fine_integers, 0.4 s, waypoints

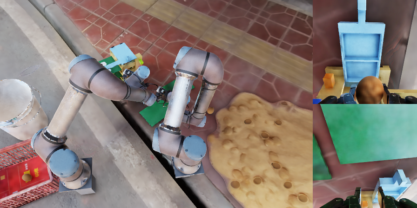R 523 -218 233, 59 40 -70, -51 86 6, 32. L 632 -47 252, 41 21 -89, -46 89 0, 47. Camera -335 -2 1546, 51 -13 -85, -14 -99 6
52330,-21845,23270,-5971,22941,3310,3216,63188,-4670,25155,-6255,25978,1549,4686

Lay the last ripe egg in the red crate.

47573,-14980,19092,-5305,23174,2289,3,53602,6171,31752,-9412,25521,1231,669
